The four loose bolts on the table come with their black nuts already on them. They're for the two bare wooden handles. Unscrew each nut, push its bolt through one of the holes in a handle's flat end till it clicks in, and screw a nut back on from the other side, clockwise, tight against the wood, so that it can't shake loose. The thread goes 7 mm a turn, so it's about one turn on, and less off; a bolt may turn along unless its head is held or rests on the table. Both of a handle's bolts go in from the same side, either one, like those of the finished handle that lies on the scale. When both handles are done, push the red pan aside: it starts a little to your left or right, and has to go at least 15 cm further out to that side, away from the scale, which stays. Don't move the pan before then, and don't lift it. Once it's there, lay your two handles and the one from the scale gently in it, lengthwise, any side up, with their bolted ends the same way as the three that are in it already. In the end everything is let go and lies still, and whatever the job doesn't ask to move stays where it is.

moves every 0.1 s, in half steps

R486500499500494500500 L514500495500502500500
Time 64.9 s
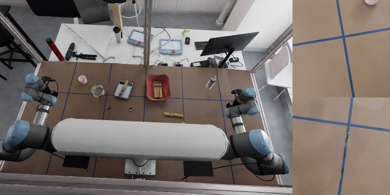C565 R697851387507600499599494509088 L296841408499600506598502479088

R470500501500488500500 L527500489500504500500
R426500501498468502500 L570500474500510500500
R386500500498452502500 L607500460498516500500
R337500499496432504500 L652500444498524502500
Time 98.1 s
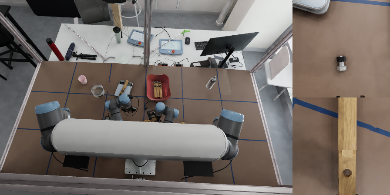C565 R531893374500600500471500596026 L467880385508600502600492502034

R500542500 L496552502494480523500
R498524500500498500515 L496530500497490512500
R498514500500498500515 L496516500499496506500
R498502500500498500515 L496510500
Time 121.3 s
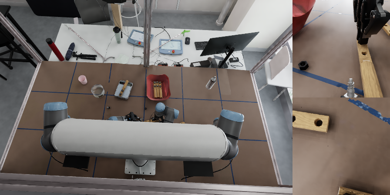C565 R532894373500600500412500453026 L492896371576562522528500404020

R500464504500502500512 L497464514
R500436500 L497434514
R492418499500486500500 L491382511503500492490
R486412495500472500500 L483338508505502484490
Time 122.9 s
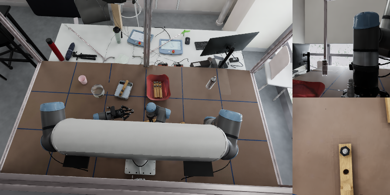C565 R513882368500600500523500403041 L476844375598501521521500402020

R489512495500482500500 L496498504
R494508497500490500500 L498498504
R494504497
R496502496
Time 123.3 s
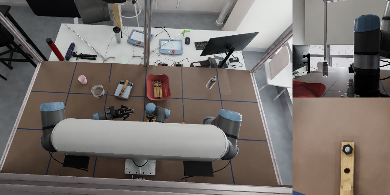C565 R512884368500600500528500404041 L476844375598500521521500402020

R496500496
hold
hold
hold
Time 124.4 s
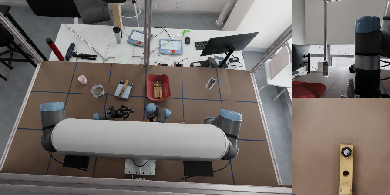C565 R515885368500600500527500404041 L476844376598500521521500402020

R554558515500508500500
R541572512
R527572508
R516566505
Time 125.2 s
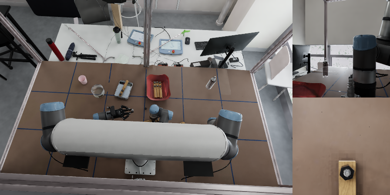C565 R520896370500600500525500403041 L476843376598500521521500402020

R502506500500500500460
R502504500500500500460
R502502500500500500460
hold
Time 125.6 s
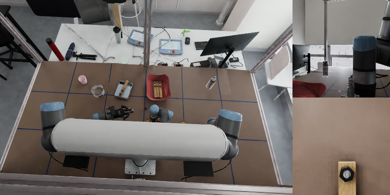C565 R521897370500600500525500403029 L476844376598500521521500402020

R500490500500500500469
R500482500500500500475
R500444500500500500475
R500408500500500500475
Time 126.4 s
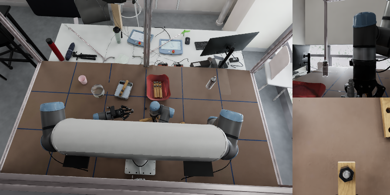C565 R521875370501600500519500402026 L476844375598500521521500402020

R500254502500592502490
R500250502500618500490
R502266500500638500490
R502284500500650500490
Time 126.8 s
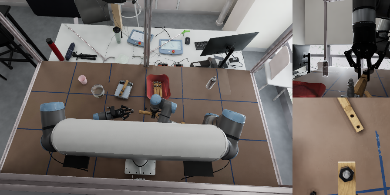C565 R520846370500600500474500403026 L476844375598500521521500402020

R502330500500656500490
R502372500500660500490
R487416507502660500490
R469450515502662500490
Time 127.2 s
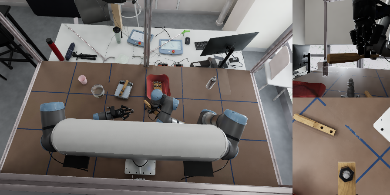C565 R520830370500600500420500440026 L476844375598500521521500402020

R427472535502648500490
R388484554500634500490
R350490572500602500490
R321492585500576502490
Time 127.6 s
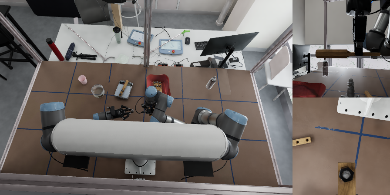C565 R508828376501600500400501492026 L476844375598500521521500402020

R327496582500548502490
R340502577500528502490
R381510557500514500490
R417518540500506500490
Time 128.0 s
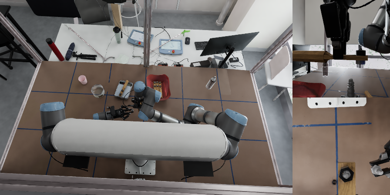C565 R489829385500600500400500507026 L476844375598500521521500402020

R452516524
R473514513
R484508505
R492502503
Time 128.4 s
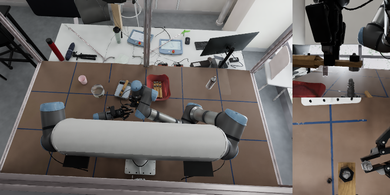C565 R485831387501600500400501508026 L476844375598500521521500402020

R494500501
R496498500
R496496500
R498496500
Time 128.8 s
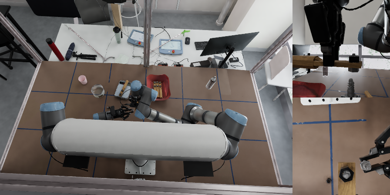C565 R485831387500600500400500508026 L476844375598500521521500402020

hold
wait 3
R495500492
R487500485
R469502467
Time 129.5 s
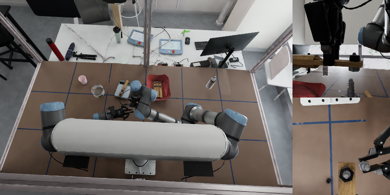C565 R484831386500600500400500508026 L476844375598500521521500402020

R453502448
R445504443
R444504441
R453504450
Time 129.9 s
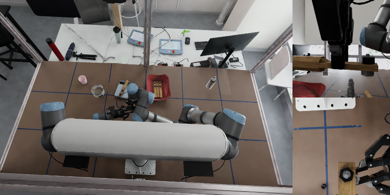C565 R478831380500600500400500508026 L476844375598500521521500402020

R462504461
R476508474
R484510483
R493514491
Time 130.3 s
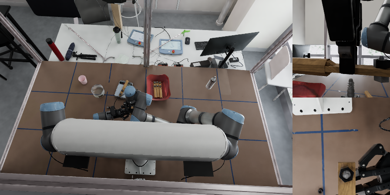C565 R475832376500600500400500508026 L476844375598500521521500402020

R496516496
R498518498500494500490
R500522500500488500490
R502524500500474500490
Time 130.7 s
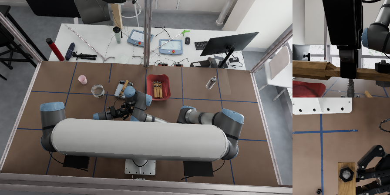C565 R474833376500600500400500506026 L476844375598500521521500402020

R502524500500464500490
R502524500500454500490
R502522500500450500490
R502518500500454500490
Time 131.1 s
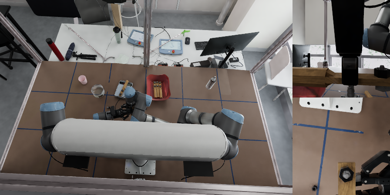C565 R474835376500600500401500489026 L476844375598500521521500402020

R502516498500458500490
R502512498500472500490
R502510498500482500490
R502510500500490498490
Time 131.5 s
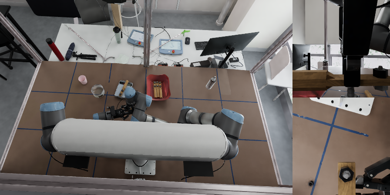C565 R474836376499600500403499475026 L476844375598500521521500402020

R502508500
R502506500
R502504500
hold
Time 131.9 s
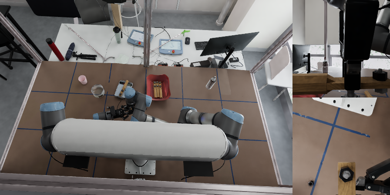C565 R474837376500600500404500474026 L476844375598500521521500402020

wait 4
R500502500
R500506500
R500514500
R502522500
R504526500
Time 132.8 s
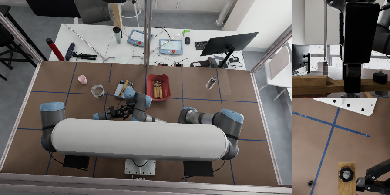C565 R474838376500600500404500473026 L476844375598500521521500402020

R504528500
R504522500
R504518500
R504514500
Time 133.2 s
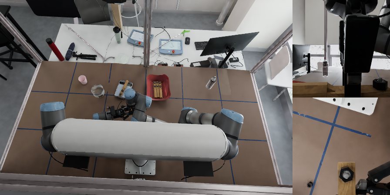C565 R474840376500600500404500473026 L476844375598500521521500402020

R504510500
R504508500 L500500500500500500514
R504506500 L500500500500500498514
R504506500 L498504498500500498514
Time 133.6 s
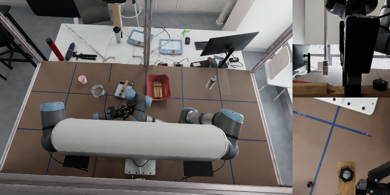C565 R474840376500600500404500473026 L476844376598500521521500402020

R504506500 L496506498500500498514
R504506500 L480514496500500500514
R504504500 L465522493
R518502498500484500490 L436522486495498507500
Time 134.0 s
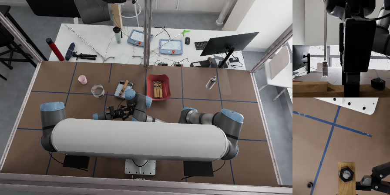C565 R475841376500600500404500473026 L474845375598500521521500402034

R532502495500470500490 L414520480491498513500
R562498492500436502490 L397516473479498530500
R587498490500408502490 L389512470468496545500
R615500487500382502490 L384510464455494562500
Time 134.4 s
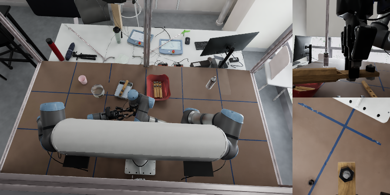C565 R481842375500600500412500452026 L463847372597511521522495403034

R635502486500362500490 L380508463447490575500
R647524485500350500490 L378508461442486586500
R653546484500344500490 L378508459438480592500
R653582484500344500490 L376514457440476596500
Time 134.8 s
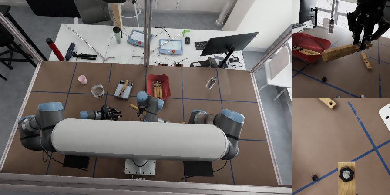C565 R498845373501600499455500411026 L449848368586547519531482407034

R651612484500346502490 L374518457440470596500
R633636486500366502490 L371548455445466597500
R613652488500384502490 L369574456447462597500
R579662489500418502490 L367616454451460599500
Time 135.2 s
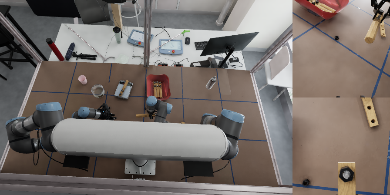C565 R515861371500600499511499401026 L435854363557581513551478417034

R552668493500446502490 L367648454455458601500
R530664495500468500490 L375666455463460596500
R516658499500484500490 L388670458468462589500
R508640499502492500490 L411644468478470570500
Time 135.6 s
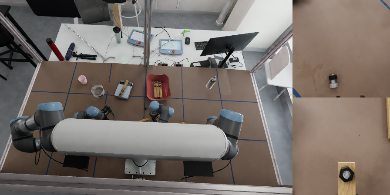C565 R520881370500600499529499404026 L421872358520598504571489430034

R502624500 L432620476485476554500
R500598500 L454580484491484535500
R498578500 L473550490496490520500
R498552500 L484528495497496512500
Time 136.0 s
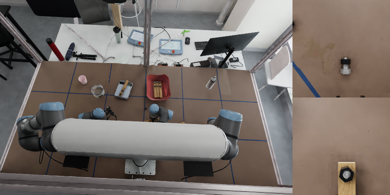C565 R520894370501600500530500404026 L414884356502600500577498437034

R498532500 L492514497499498506500
R498516502500500502515 L494508499
R498508502500498502515 L496504500
R496498502500500502515
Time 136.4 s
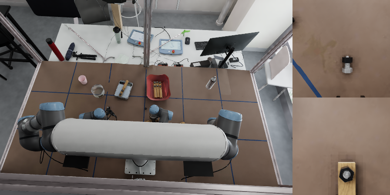C565 R520897370500600500530500405026 L414885356500600500578500437034

R498490500500500500515
R500460500500500500515
R498430500
R479404494
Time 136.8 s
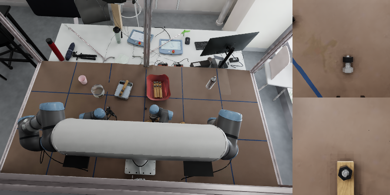C565 R520894370500600500530500405041 L413885356500600500578500437034

R461390491
R449416487
R440448485
R455474488
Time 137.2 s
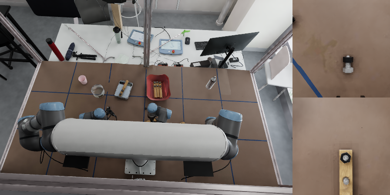C565 R515885369500600500530500405041 L413885356500600500578500437034

R467490489
R481496494
R490496497
R496496498
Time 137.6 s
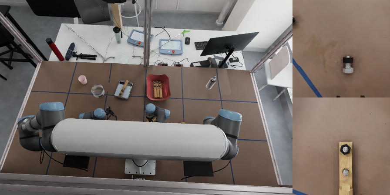C565 R512884368500600500530500405041 L413885356500600500578500437034

R498494500
R498494500
R498494500
R498496500
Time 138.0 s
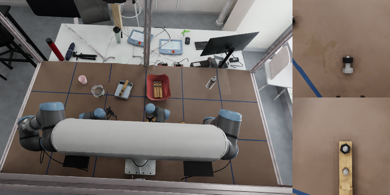C565 R512884367500600500530500405041 L413885356500600500578500437034

hold
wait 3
L509504511
L518508522
L527528534
